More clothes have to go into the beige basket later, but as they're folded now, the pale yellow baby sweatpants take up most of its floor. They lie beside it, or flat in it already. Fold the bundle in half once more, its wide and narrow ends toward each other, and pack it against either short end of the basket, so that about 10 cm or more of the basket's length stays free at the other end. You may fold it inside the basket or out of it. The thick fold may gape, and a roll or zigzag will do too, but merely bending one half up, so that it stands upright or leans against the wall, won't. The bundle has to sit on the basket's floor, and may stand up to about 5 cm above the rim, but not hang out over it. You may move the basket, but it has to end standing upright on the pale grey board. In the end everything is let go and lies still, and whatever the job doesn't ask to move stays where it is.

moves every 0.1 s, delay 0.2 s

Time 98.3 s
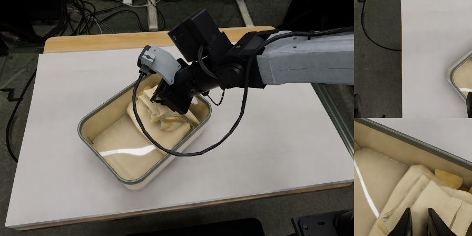C558 R495615335441578521534500594038 L423565316495588547599498513098

R521451489503505504511
R526443485505508506500
R529436481507511508500
R528432481508511510500
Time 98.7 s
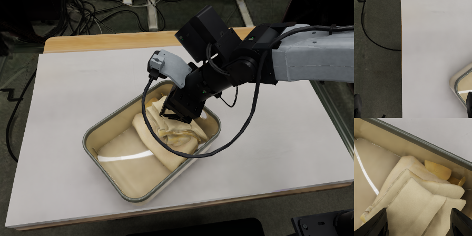C558 R504613328449584518537503593059 L423565316495588547599498513098

R528433482508512510500
R529434484508513510500
R529436483509514510500
R530437483509514510500
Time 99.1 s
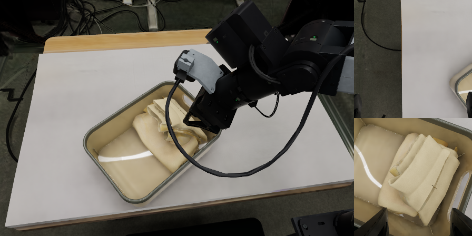C558 R516602318452585523546502589059 L423565316495588547599498513098

R519448493508511511500
R507458503508508511500
R500469507506505509500
R499472506506503508500
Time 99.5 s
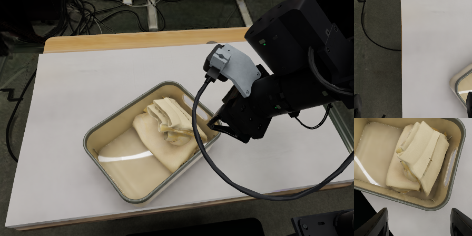C558 R524593312453583529553500585059 L423565316495588547599498513098

R498472505506502508500
R497471505506502508500
R497472505506501508500
R496476504505500507500
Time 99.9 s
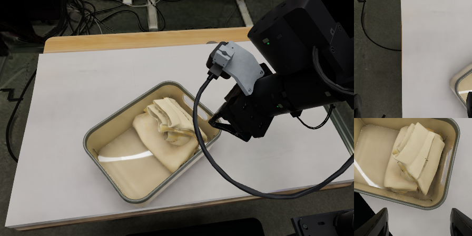C558 R525592313453583532556500583059 L423565316495588547599498513098

R496481504504500506500
R496488503502500504500
R498494502
R499497501
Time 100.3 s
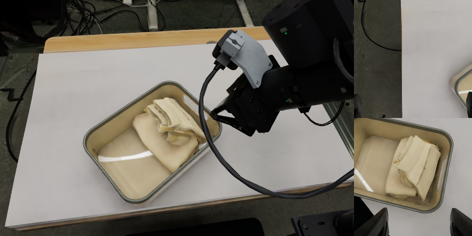C558 R524587314449579535556500583059 L423565316495588547599498513098

hold
hold
hold
R499512492500503500500
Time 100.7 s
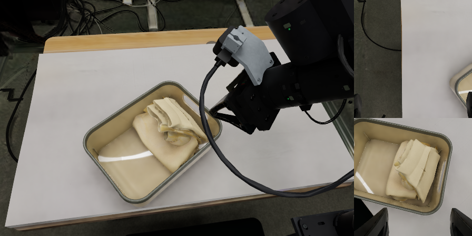C558 R524586314448578535556500583059 L423565316495588547599498513098

R499525483500506500500
R503539476499508498500
R509549475497511496500
R509549477498513496500
R510547478498514496500
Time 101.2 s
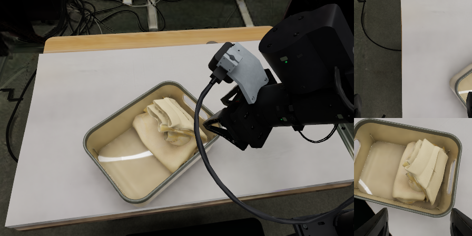C558 R521591308446576537558500582059 L423565316495588547599498513098

R510547481499515497500
R509548483500515497500
R510547486500514496500
R508552493500512495500
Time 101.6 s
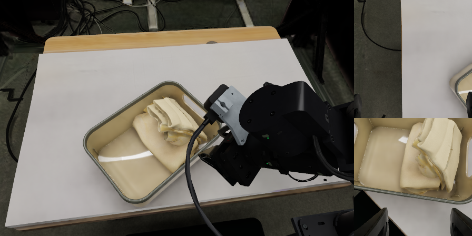C558 R521602299450576541564502577059 L423565316495588547599498513098

R505554499500510496500
R507549501500508494500
R507549502500506493500
R503548503500505494500
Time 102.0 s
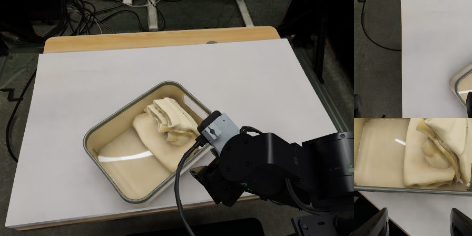C558 R518614296452575545571503570059 L423565316495588547599498513098

R502542508500503493500
R504534512500502492500
R502522514500501494500
R499517516500500494500
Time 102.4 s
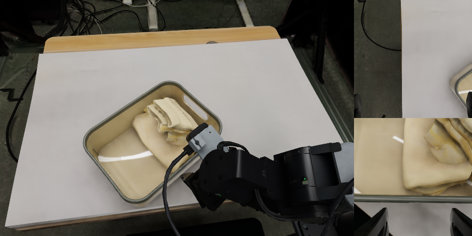C558 R514625298454576547574503567059 L423565316495588547599498513098

R495513515500499495500
R490508515500499496500
R489505514500499497500
R490505513
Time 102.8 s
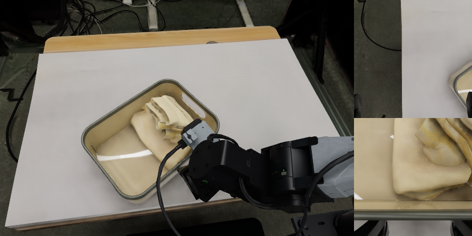C558 R513628303457577548575501566059 L423565316495588547599498513098

R493506511
R496507507500498498500
R497507505499498497500
R497507505499498497500
